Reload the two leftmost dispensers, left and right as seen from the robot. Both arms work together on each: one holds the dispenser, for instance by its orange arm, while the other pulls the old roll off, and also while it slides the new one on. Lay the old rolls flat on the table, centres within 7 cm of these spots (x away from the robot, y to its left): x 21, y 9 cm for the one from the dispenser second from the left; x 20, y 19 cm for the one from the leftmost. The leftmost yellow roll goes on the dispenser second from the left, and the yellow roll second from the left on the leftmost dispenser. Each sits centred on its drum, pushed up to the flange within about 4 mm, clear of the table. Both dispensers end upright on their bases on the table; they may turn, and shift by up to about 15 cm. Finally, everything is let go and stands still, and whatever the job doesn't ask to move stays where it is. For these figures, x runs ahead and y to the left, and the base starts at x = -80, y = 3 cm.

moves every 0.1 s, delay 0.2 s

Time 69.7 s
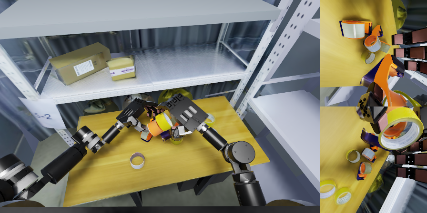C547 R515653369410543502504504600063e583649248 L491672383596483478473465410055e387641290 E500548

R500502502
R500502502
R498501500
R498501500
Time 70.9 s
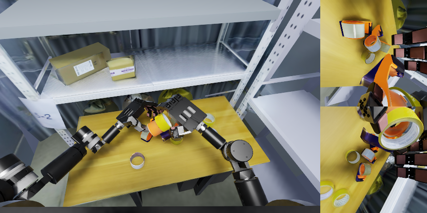C547 R514655370410543500502505600063e587650251 L491672383596483478473465410055e387641290 E500548

R498501499
R498502500
R498502500e505501502
R498501499
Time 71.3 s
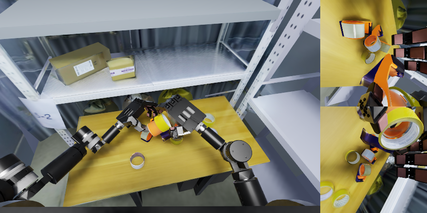C547 R513656370410543500502505600063e587650251 L491672383596483478473465410055e387641290 E500548

R498501499
R498501499
hold
hold
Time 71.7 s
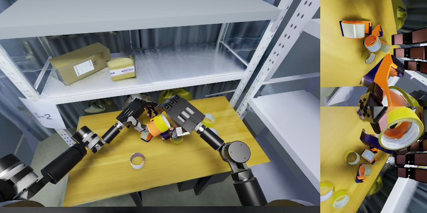C547 R512656369410543500502505600063e588650251 L491672383596483478473465410055e387641290 E500548

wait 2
R495504499
R490507497
R489507496
R489507496
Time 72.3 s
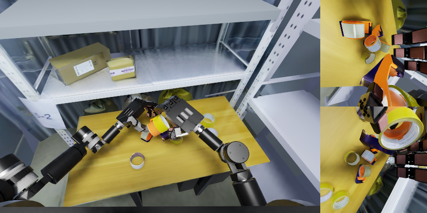C547 R511658369410543500502504600063e588650251 L491672383596483478473465410055e387641290 E500548

R489507496
R491506497
R494504498
R495503498
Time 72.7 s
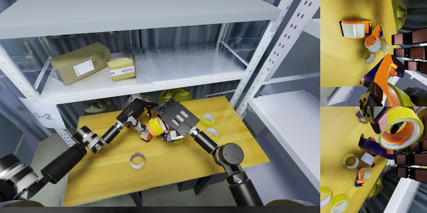C547 R506661368410543500502505600063e587650250 L491672383596483478473465410055e387641290 E500548

R497502499500500501519e505501502
R499501499500500501519e506501502
R501500500500500500505
hold
